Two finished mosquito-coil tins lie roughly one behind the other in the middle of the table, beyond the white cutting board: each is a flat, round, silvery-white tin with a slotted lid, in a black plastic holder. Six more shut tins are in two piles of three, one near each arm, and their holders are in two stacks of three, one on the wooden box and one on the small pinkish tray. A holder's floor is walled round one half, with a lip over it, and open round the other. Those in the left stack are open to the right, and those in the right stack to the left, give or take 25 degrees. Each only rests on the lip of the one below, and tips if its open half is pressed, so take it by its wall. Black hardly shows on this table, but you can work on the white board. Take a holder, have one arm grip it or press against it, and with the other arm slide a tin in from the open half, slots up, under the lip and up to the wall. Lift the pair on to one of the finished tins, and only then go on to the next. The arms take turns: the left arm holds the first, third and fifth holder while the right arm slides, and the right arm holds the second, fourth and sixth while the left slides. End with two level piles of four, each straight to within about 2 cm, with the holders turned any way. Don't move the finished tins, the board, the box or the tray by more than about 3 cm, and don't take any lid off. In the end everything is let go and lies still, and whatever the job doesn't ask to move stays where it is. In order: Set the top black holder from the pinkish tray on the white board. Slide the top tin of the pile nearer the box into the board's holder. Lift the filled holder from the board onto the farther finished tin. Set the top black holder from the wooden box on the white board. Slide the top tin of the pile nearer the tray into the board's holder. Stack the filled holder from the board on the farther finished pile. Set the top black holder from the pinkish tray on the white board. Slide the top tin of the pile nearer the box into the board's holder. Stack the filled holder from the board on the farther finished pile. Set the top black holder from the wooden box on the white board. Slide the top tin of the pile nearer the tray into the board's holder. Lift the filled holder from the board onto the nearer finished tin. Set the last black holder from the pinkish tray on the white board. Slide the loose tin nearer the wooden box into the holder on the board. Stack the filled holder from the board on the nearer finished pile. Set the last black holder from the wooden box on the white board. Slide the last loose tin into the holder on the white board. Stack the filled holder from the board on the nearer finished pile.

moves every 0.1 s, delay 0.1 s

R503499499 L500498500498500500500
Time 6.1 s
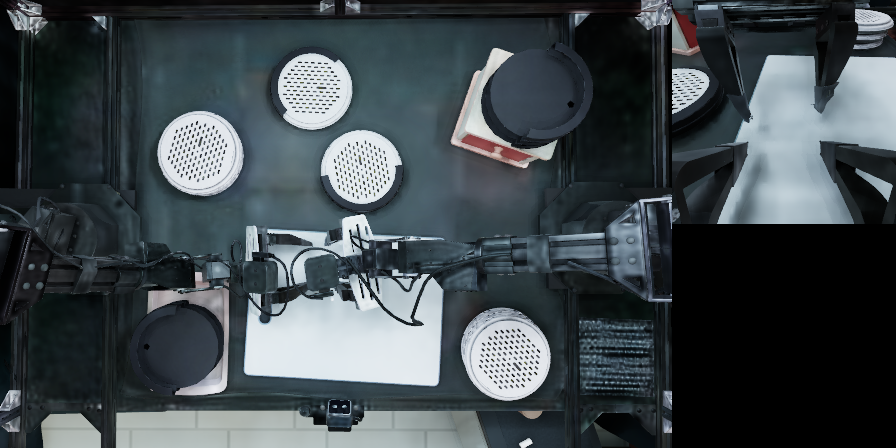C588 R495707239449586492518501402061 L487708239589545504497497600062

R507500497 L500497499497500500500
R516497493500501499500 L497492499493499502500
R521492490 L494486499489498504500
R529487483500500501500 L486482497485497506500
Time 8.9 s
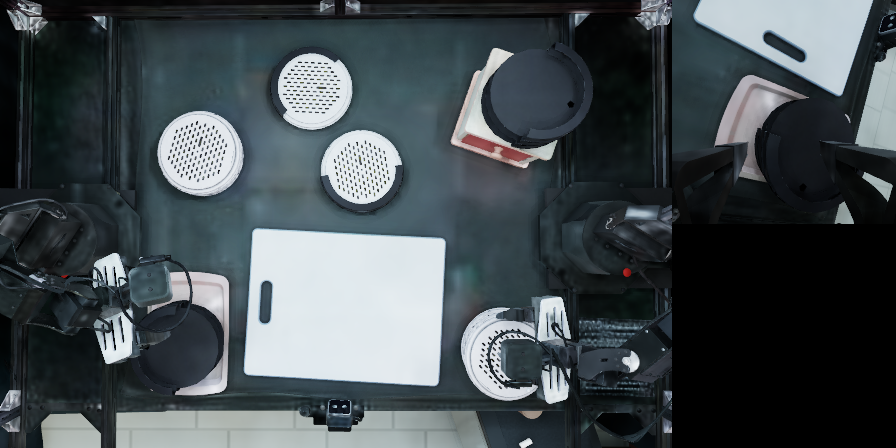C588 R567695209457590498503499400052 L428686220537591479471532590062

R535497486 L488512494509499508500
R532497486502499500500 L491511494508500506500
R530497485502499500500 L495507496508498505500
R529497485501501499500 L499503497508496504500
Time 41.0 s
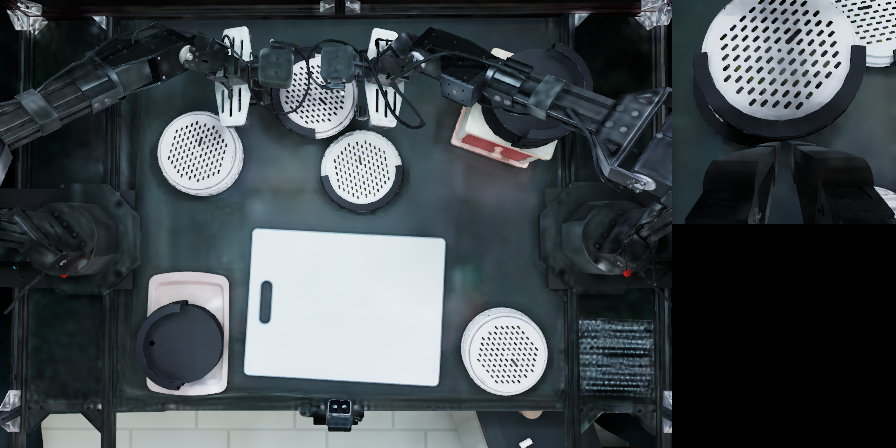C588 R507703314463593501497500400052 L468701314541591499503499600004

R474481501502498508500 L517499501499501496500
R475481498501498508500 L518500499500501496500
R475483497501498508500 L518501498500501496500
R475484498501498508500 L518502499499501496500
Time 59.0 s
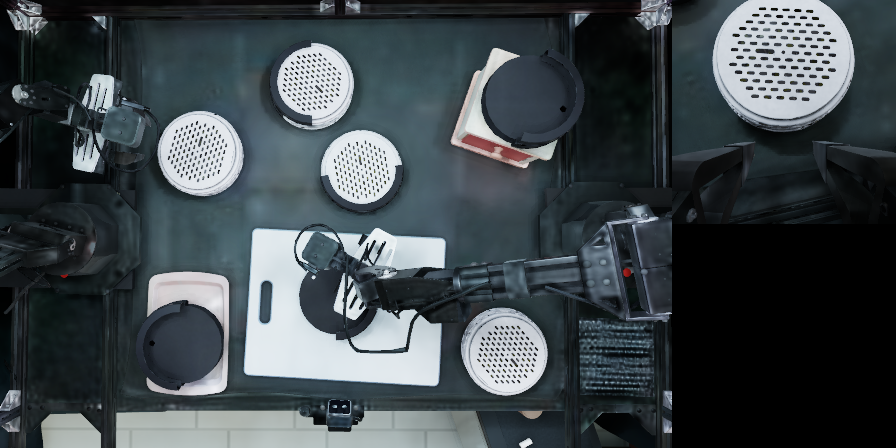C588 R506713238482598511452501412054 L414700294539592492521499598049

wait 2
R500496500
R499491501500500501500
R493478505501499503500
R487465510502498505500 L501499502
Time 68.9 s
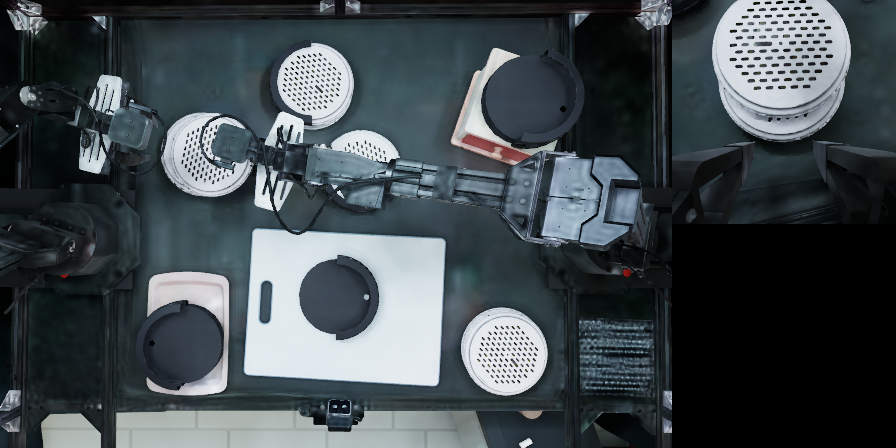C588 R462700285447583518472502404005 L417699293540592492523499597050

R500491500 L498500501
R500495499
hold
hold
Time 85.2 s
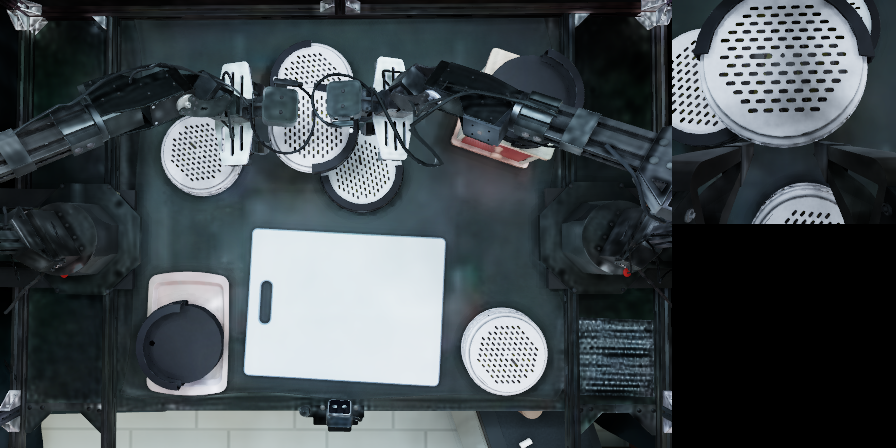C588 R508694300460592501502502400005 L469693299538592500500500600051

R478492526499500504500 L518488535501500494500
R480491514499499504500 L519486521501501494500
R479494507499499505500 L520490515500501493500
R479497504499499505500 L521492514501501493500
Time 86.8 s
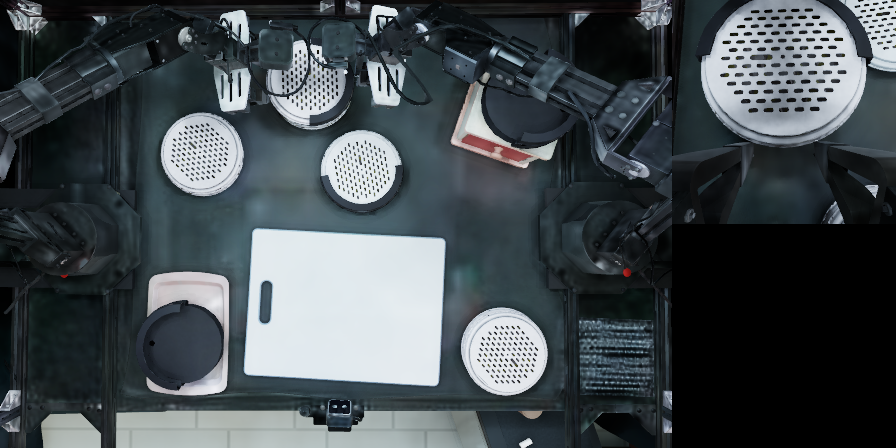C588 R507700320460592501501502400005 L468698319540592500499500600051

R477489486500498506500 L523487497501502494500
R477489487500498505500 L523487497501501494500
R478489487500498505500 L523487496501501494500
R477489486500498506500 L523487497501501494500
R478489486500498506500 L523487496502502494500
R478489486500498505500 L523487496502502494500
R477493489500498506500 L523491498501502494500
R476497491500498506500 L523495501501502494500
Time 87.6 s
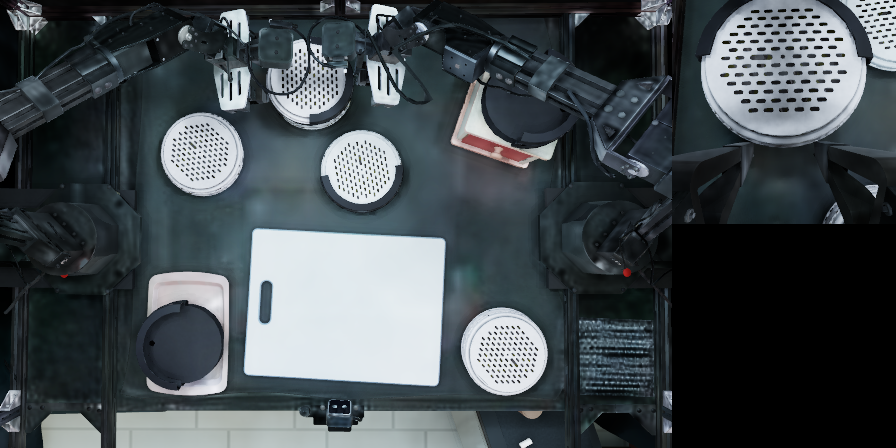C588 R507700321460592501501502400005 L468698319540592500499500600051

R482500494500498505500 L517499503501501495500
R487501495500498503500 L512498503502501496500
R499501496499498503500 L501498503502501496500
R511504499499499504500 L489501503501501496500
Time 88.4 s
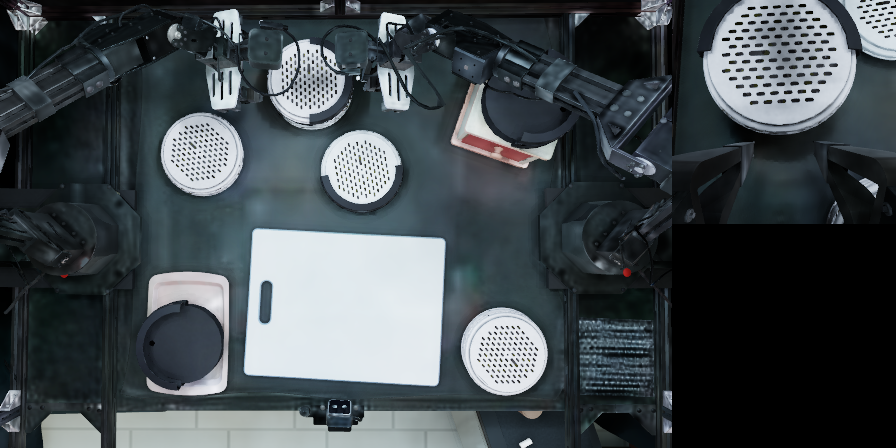C588 R511704319458591500503501400005 L464698319542591500501500600051

R513495473 L494474485501497500500
R513496469500500500540 L493484477500497500500
R516497465500500500540 L489493470500496501500
R519497461500500500532 L487494465500496502500
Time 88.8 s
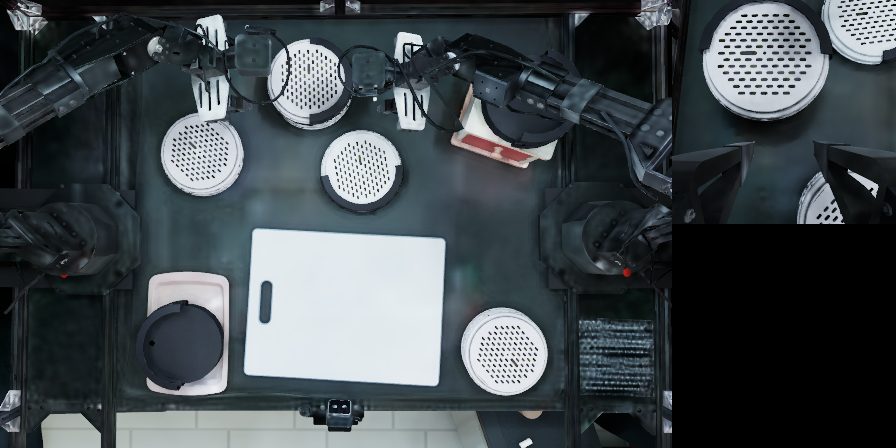C588 R517703310458591501502502400028 L461691312540592502495499600051

R519498461500500500513 L487495464500496502511
R520499462499500500505 L485497463500495502511
R520500462 L485498463501495501506
R515500472 L490499474
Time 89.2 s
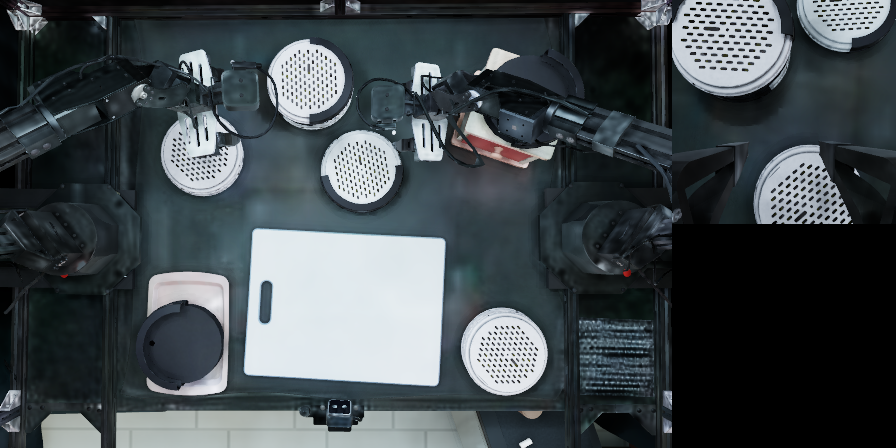C588 R524702298457590501502502400050 L455690299537593504489500599060

R514501472 L491499474500498501500
R518502468 L488500470500496502500
R520502463 L486500463500496502500
R514501472 L490501473
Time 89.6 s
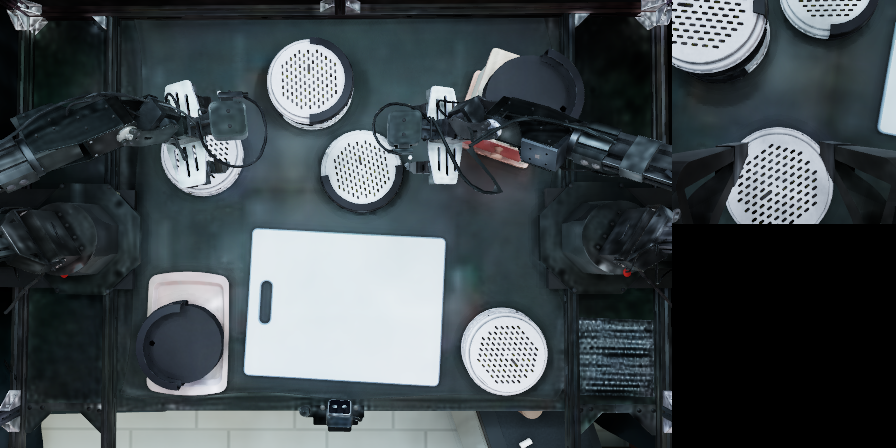C588 R529702289457590501502502400050 L451690288535593507484499599060

R515502472499500498500 L489501474499498502500
R519503469 L486502470499495503500
R521503463 L485502463499496503500
R516504472 L490502472
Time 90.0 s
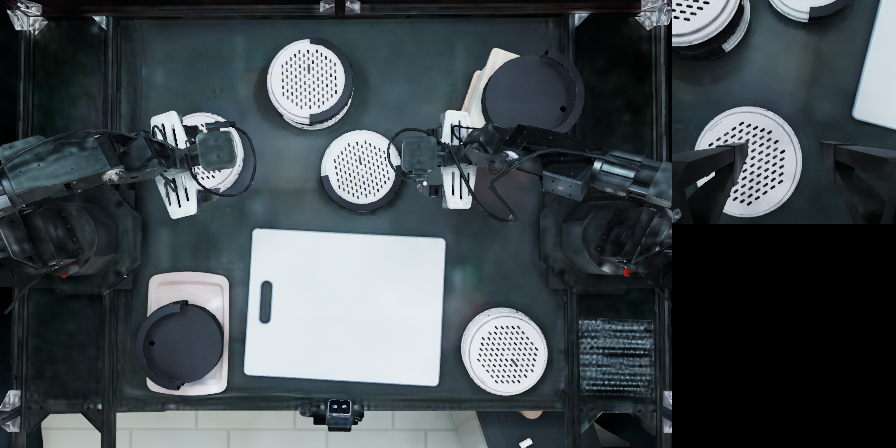C588 R534701279457590501501502400050 L446690277533594508479499598060

R516504473 L489502474500498502500
R520505470 L486502471499495503500
R522504464 L485502463499496503500
R517505473 L489502473500498503500
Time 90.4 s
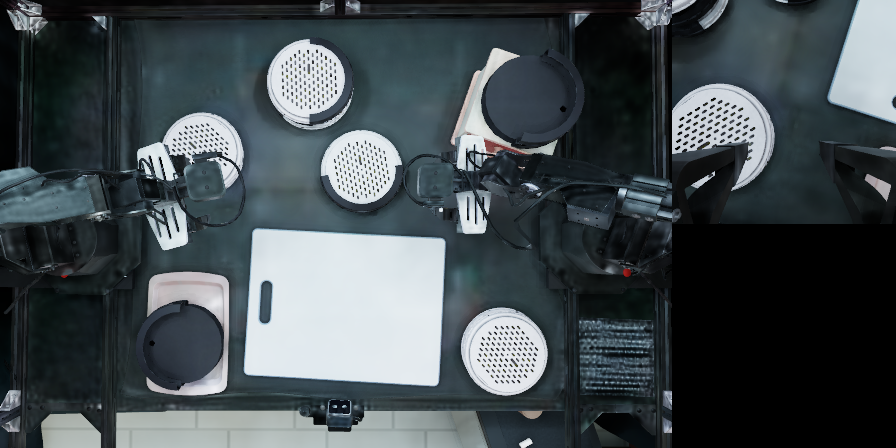C588 R540701270457590501501502400050 L442689266531595508474500597060

R517505473 L489502473500499503500
R520506471 L486503470500497503500
R522505465500500498500 L484503464500497504500
R517506474 L489502474500499503500
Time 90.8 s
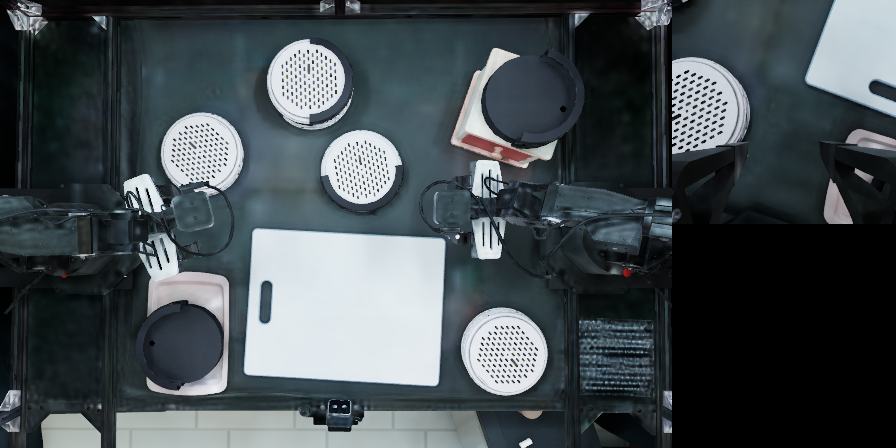C588 R545701260456590501500501400050 L437689255529595509470501595060

R518506474501498497500 L489502475500498503500
R520506472 L487502471500496503500
R523506465500498497500 L484503463500497504500
R519507476501498497500 L488503474501499504500
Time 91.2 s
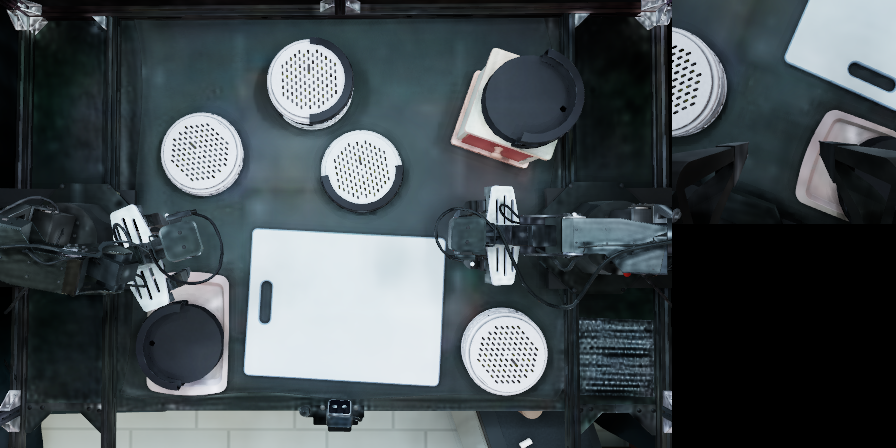C588 R550701250456590501499501400050 L433689244527596508465502594060

R519507477501498497500 L488503475501498504500
R520506474 L488503471500496504500
R523506469501498497500 L487502464500497503500
R518507478502498497500 L492501472
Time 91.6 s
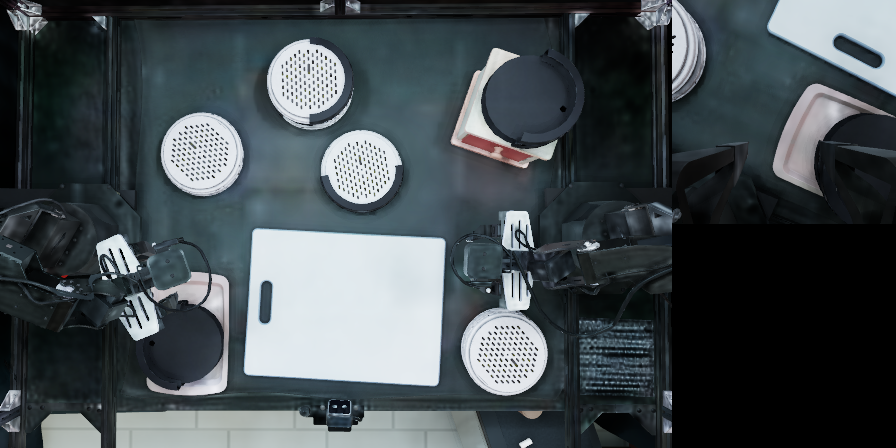C588 R556701240457590500499500400050 L427691233523597508461501592060

R515507484502498498500 L496504477501498501500
R513506487502499498500 L497508480501497502500
R513506487502499497500 L497510481
R511506489503499497500 L498508483500499501500
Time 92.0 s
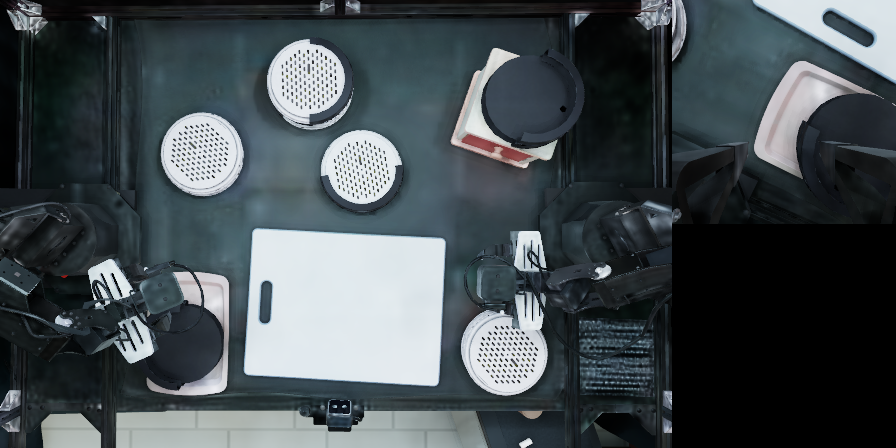C588 R560701233457590499499499400050 L424693225520598509458500591060

R510506492503499498500 L499506485
R507506495503499498500 L500505489
R507506496502499498500 L500505491
R506506498502499498500 L501505493501499501500
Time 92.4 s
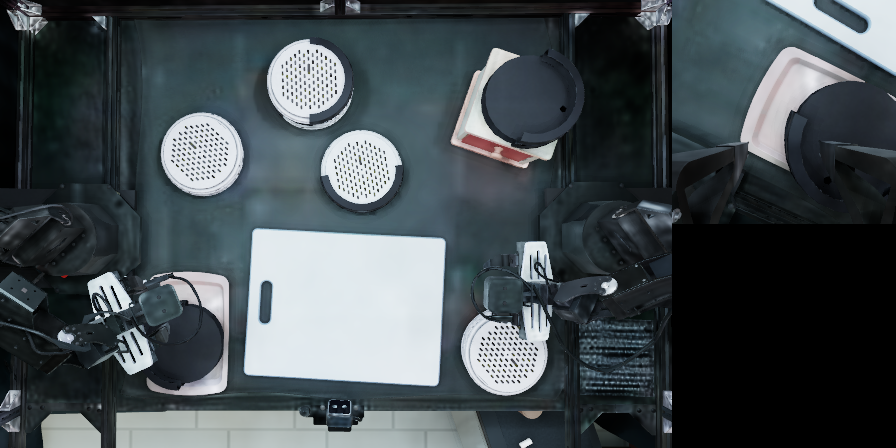C588 R562701230457590500500499400050 L422695221520598508457501590060

R506506497502499497500 L500507493
R506507498502499497500 L500506493
R506506497502500498500 L500506492
R505506498502500498500 L501505495
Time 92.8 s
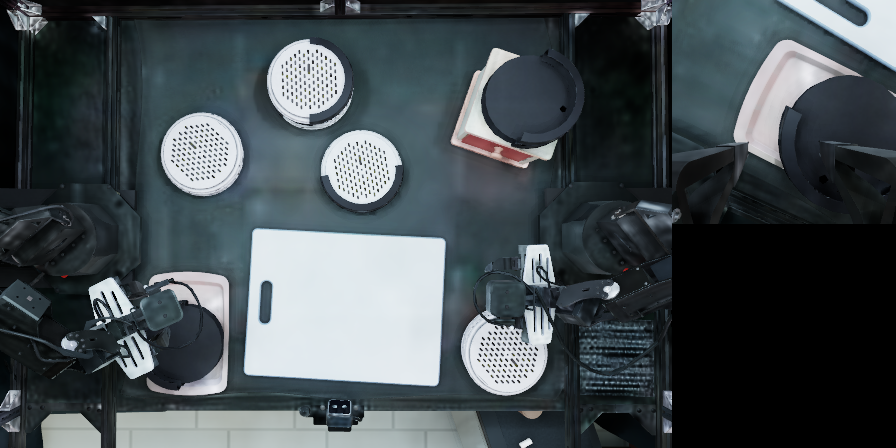C588 R563701229457590499500499400050 L422697219519598508456501590060

R505506500503499498500 L501504498
R503507502503500498500 L501502499
R503507502503500497500 L501502500
R503506502502499497500 L501502500
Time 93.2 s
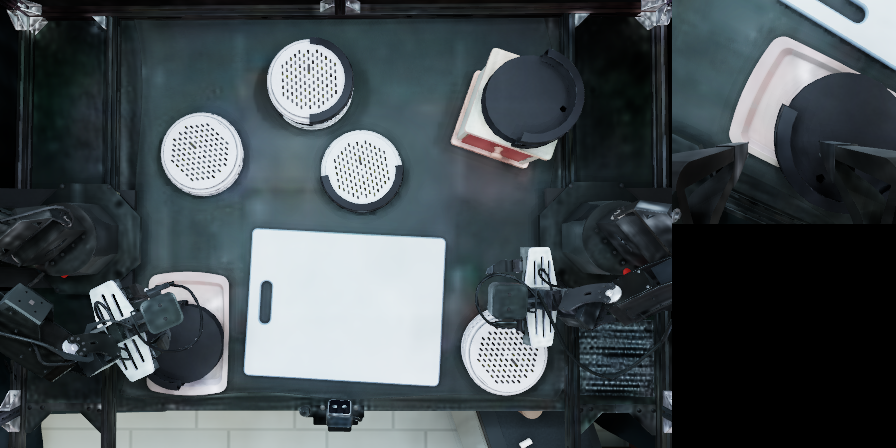C588 R564701228457590499500499400050 L422698218519598508457501590060

R503506502502499498500 L501502500
R502504502
R501503501
R501502501 L501499499
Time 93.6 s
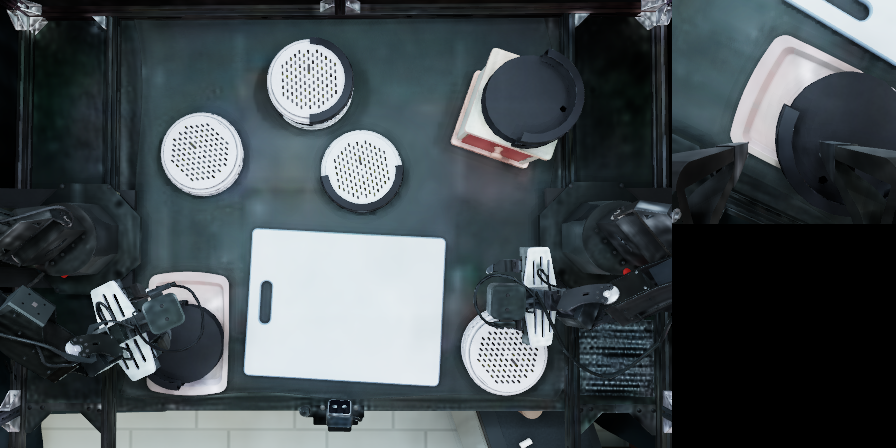C588 R564702228458591500500501400050 L422699218519598510457499590060

R502502500 L501498498
L501498499
L501499499
hold
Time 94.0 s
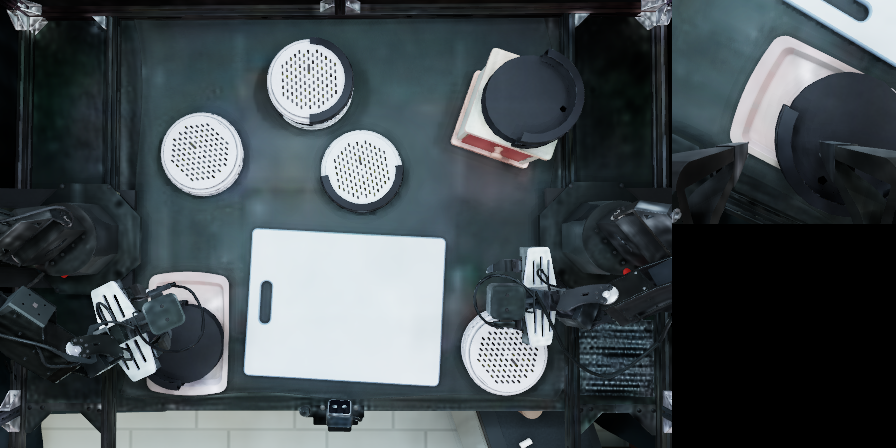C588 R564702228458591501501501400050 L422699218519598509457500590060

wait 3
L500506500
L500512500
L499517501
L497521504
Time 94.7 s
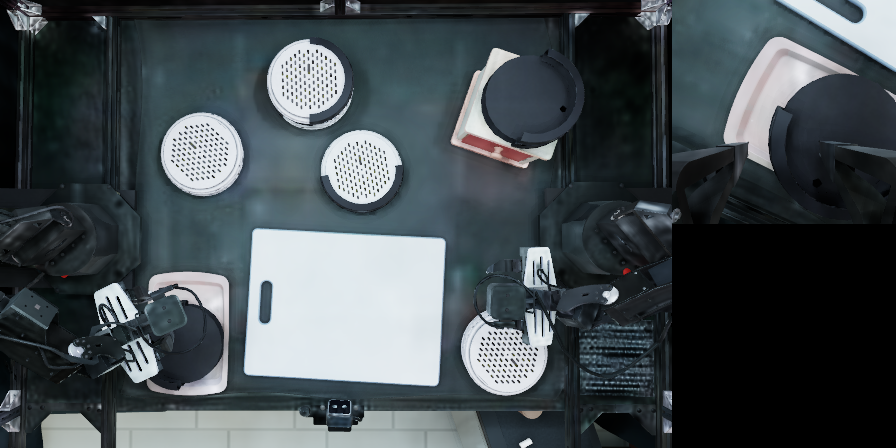C588 R564702228458591501501501400050 L423700217520598508457501590060

L496516505
L496510505
L496506505501499501460
L496504505501499501460
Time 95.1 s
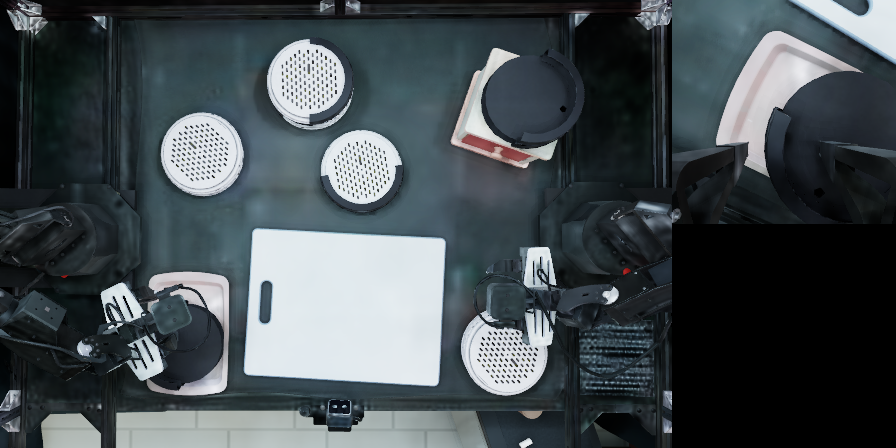C588 R564702228458591501501501400050 L423704217520598508457501590054

L496504505501499501460
L495504505501500502472
L496503504501500501483
L498502502500500501483
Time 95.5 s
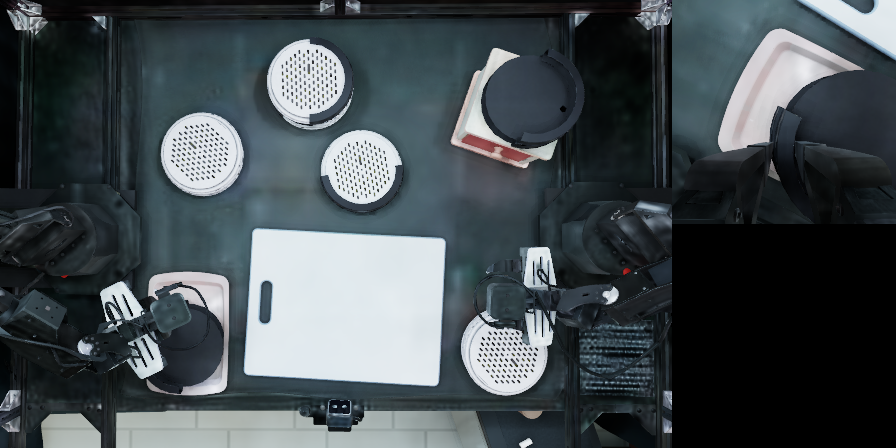C588 R564702228458591501501501400050 L422704217519598509456501590017

L498501502500500501484
R501498498 L499497501
R501494495 L501492500
R503492487 L506481501
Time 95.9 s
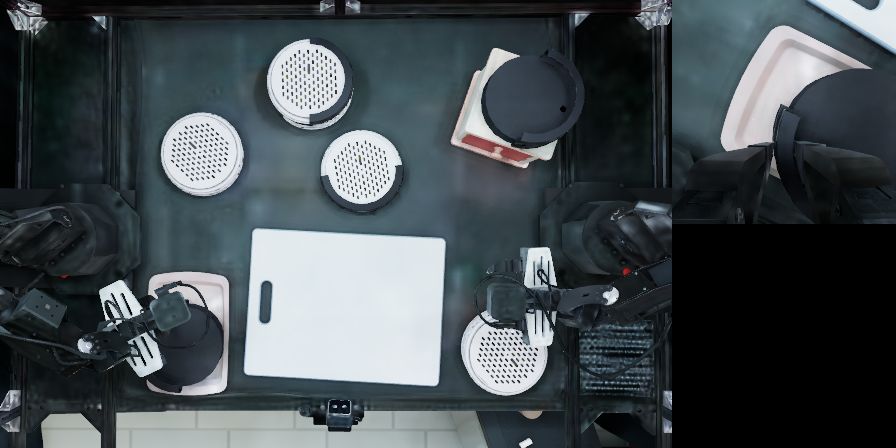C588 R565702228459591501501501400050 L422704218518598509456500590017

R503490480 L514470501
R506492473 L525465501
R509494469500500501500 L532466502
R507496475 L529474501
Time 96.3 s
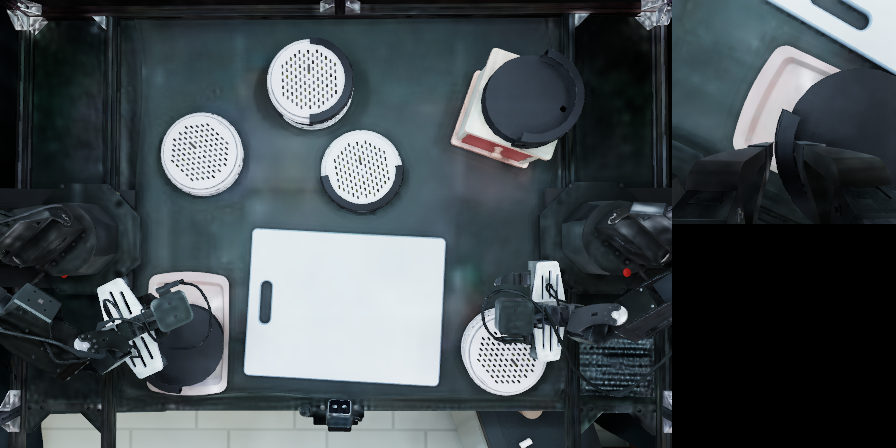C588 R568701222459591501499501400050 L425696220517598510457498590017

R510497475 L533482502499498498490
R513497474 L538487503
R514497472 L540488504
R517499474 L542491504
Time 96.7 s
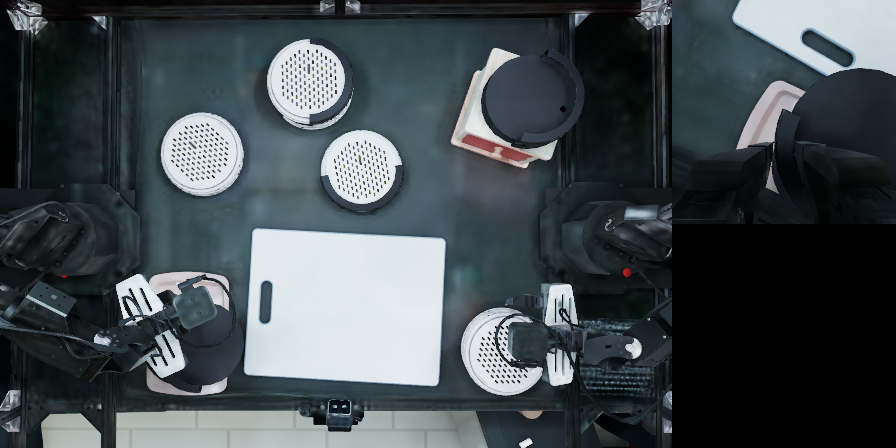C588 R573702213460591502499502400050 L436692222517598511456498590017

R520500476 L545493504
R521499477 L544494504498499498490
R522500479 L544494505498499498490
R524501481 L545493505498499497490
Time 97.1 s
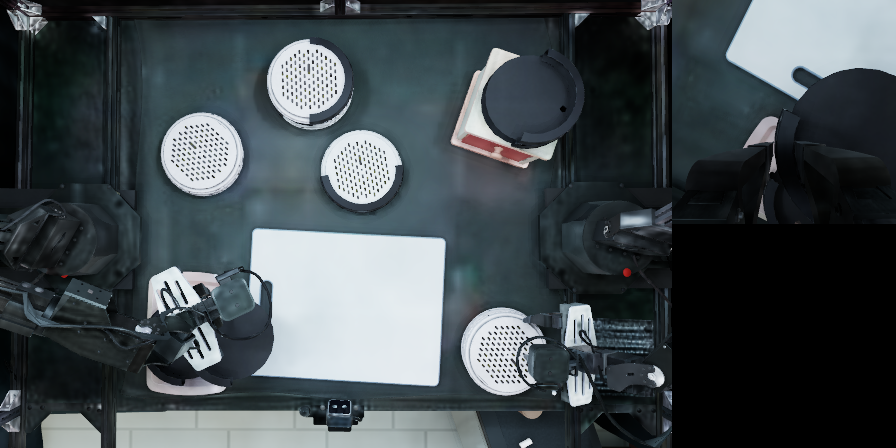C588 R581703206459591502499502400050 L448691225516598511456497590017

R523500483499500500500 L544493505499499497490
R521499486 L545493506499499497490
R519499489 L546492506499500497490
R517499490 L544492506499500497490
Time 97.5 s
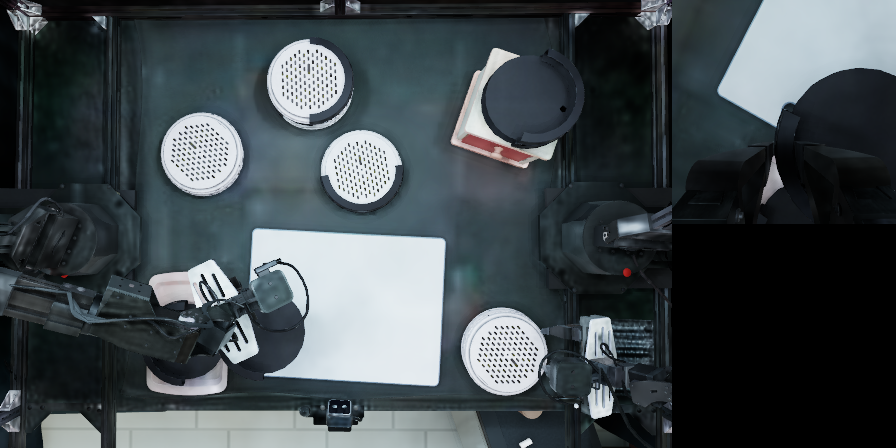C588 R589704201460592502499501400050 L462692227516598511455498589017

R513499492 L545492506498499497490
R511499493 L546492507499499497490
R508498494 L544491507499499497490
R505497495 L544495507499500497490
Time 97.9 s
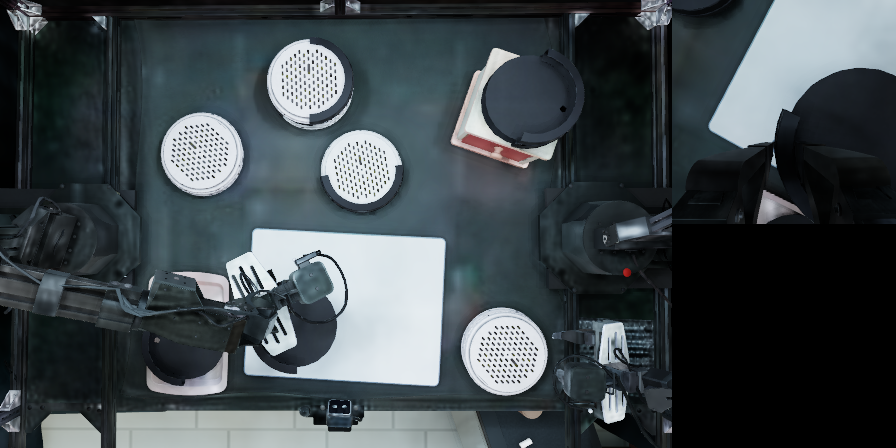C588 R594705199460592501500501400050 L475692230516598511455498589017

R502497497 L545498507499499497490
R501497497 L544500507499499497490
R500497497 L542505507499499496490
R500497497 L541509507499500496490
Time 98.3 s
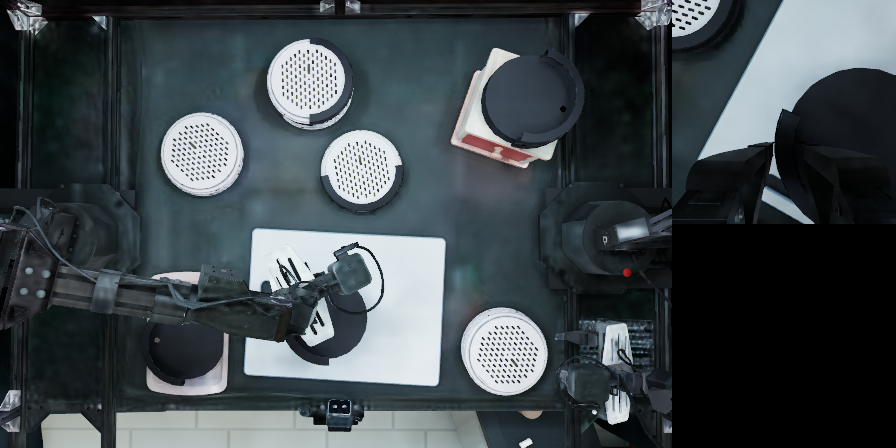C588 R595705199460592501500501400050 L488696233515598511454497589016

R500497497 L540511507499500496490
R500497497 L533504505499500496490
R500498498 L527502504499500496490
L525502503499500496490
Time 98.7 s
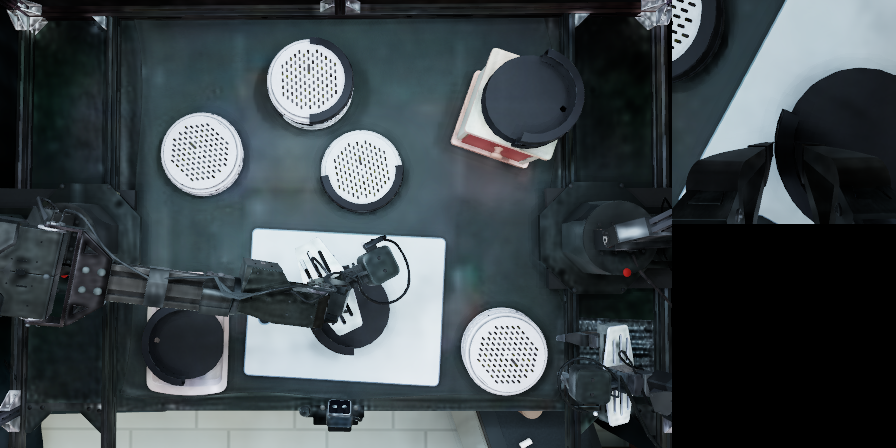C588 R595705198460591501499501400050 L497703235515598511454497589016

L524501502499500495490
L521498503499499495490
L519495502499500496490
L518493502499500496490
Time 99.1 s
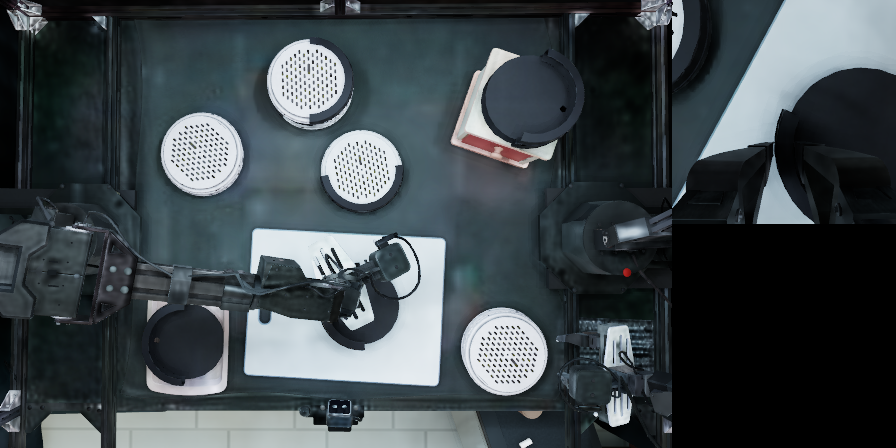C588 R595704198460591501499501400050 L502708236515598510454497589016

L515490501499500495490
L514490501499500495490
L515491500499500495490
L515492501500500496490
